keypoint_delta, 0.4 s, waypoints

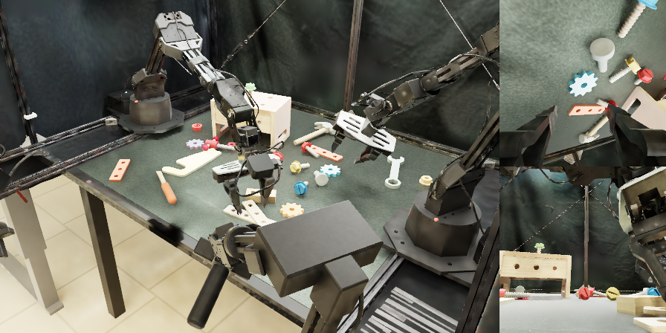R 239 532 986, -29 81 51, -89 -42 16, 57. L 1 588 841, 11 96 -25, 92 -1 40, 53. Camera 604, 0 50 87, 100 1 0

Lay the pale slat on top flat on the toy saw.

L503488498498499494507499497
